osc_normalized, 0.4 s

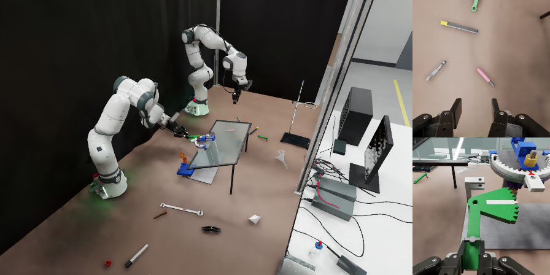R 173 29 117, 87 12 -48, 14 -99 0, 19. L 382 400 285, -4 2 -100, 3 -100 -2, 44. Camera 954 -1103 1122, -39 70 -60, 88 48 0

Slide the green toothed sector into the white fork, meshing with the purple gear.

[0.143, 0.001, -0.008, -0.007, 0.004, 0.002, 1.00, 0.000, 0.000, 0.000, 0.000, 0.000, 0.000, 0.01]
